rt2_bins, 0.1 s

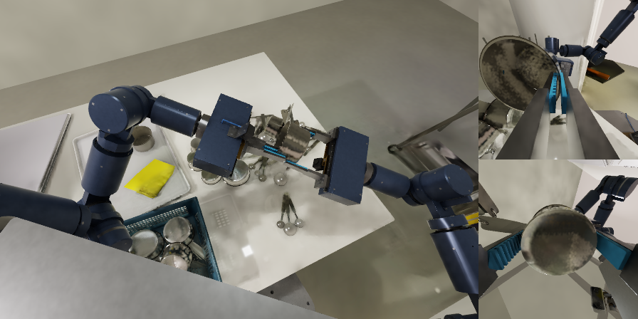R 450 -21 289, 0 97 26, -99 4 -16, 82. L 410 8 302, 1 -97 -25, -100 0 -3, 5. Base. Head 15 60. Camera 152 21 709, 48 14 -87, 27 -96 -1

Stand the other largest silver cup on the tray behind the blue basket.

0 128 128 128 128 128 128 0 128 128 128 128 128 128 255 128 128 128 128 128
